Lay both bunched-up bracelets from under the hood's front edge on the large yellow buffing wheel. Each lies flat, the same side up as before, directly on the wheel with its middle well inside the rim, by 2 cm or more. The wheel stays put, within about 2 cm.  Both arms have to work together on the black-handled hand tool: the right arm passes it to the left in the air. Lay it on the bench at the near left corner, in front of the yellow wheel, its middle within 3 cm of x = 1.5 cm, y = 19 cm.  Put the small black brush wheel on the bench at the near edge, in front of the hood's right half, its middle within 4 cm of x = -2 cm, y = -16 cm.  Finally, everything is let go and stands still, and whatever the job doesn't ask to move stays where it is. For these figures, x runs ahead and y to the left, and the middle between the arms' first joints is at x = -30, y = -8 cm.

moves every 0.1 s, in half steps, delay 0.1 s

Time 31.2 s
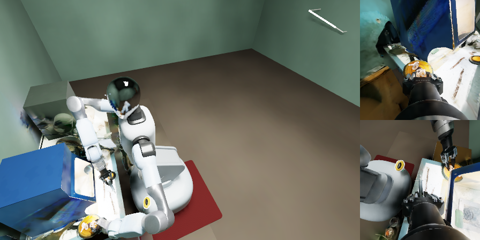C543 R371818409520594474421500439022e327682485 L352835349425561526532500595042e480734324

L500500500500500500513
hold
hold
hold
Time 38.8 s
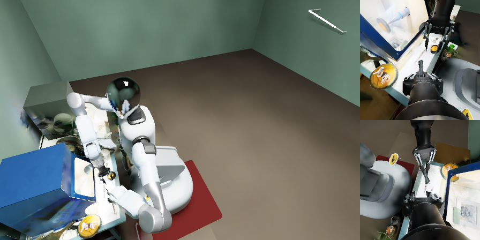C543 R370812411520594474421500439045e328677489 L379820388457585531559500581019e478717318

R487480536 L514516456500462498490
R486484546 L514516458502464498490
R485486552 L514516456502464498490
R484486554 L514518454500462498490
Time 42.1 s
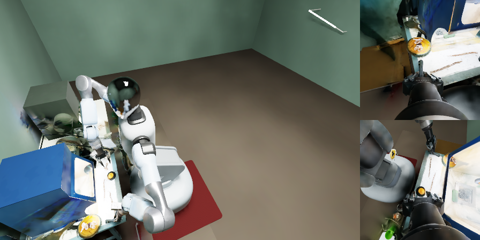C543 R359803441520594474421500439045e336663520 L385839356448585493486499599020e481719319

L500500500500500500519
L500500500500500500506
hold
hold
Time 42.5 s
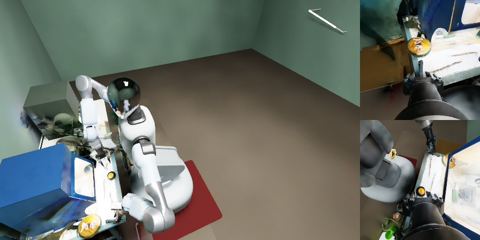C543 R359803441520594474421500439045e336663520 L385839356448585493486499599040e481719319

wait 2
L502492500
L504484501
L512462500
L516444501
L524430504
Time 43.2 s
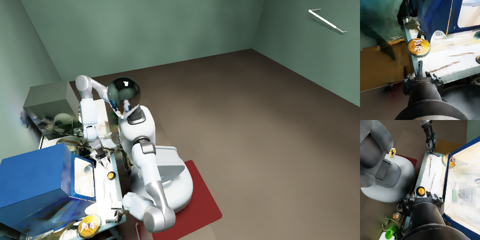C543 R359803441520594474421500439045e336663520 L386835356448585493486499599040e482714319

L531422508
L527442507
L517462507
L507482505
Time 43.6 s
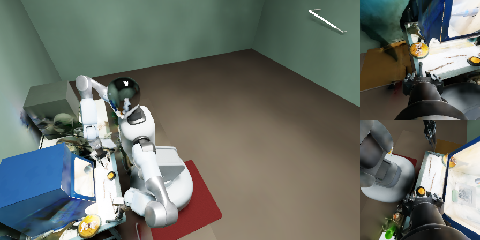C543 R359803441520594474421500439045e336663520 L391822356447585493486499599040e485701319

L504494503
hold
hold
hold
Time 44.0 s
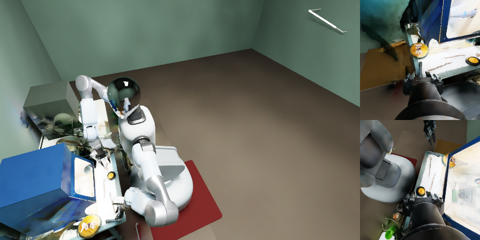C543 R359803441520594474421500439045e336663520 L392821357447585493486499599040e485699319

hold
hold
hold
hold
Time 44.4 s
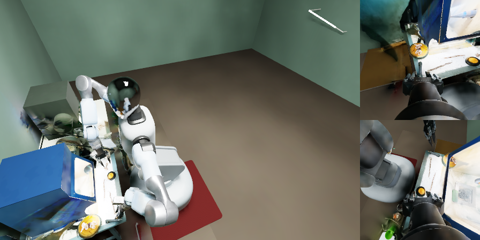C543 R359803441520594474421500439045e336663520 L392821357447585493486499599040e485699319

hold
hold
hold
hold
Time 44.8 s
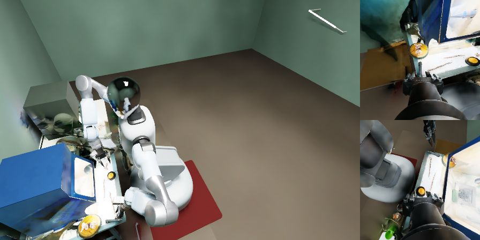C543 R359803441520594474421500439045e336663520 L392821357447585493486499599040e485699319

hold
hold
hold
hold
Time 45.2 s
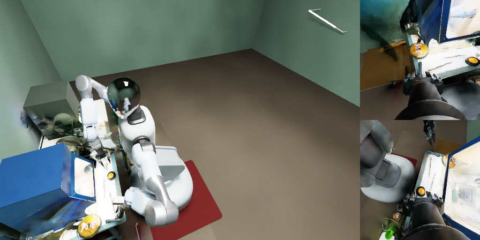C543 R359803441520594474421500439045e336663520 L392821357447585493486499599040e485699319

done
